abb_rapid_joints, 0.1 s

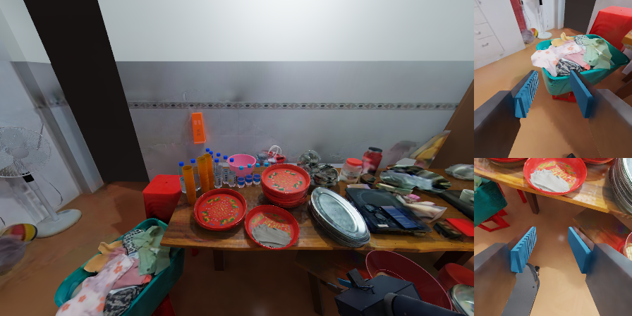R joints 104 -96 48 142 -13 -118 -165, 404 -294 205, 63 20 -75, 31 -95 1, 37. L joints -41 -99 152 -110 107 96 -94, 281 380 86, 59 65 -47, 74 -67 0, 37. Torso joints 554. Base. Head 0 26. Camera 142 1 750, 90 0 -44, 0 -100 0
T_ROB_R: MoveAbsJ [104.0,-96.0,48.3,141.8,-13.4,-117.9,-165.1], vmax, fine, tool0;
T_ROB_R: g_MoveTo 36.7;
T_ROB_L: MoveAbsJ [-41.3,-99.5,151.9,-110.5,107.1,95.8,-94.1], vmax, fine, tool0;
T_ROB_L: g_MoveTo 36.7;
Set_torso [554.2];
Set_base [0.0,0.0,0.0];
Set_head [0.0,26.3];

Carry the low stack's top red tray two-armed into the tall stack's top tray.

T_ROB_R: MoveAbsJ [107.4,-97.2,48.4,141.8,-11.9,-121.1,-165.1], vmax, fine, tool0;
T_ROB_R: g_MoveTo 35.4;
T_ROB_L: MoveAbsJ [-39.2,-97.2,154.0,-112.4,108.8,95.6,-93.6], vmax, fine, tool0;
T_ROB_L: g_MoveTo 35.4;
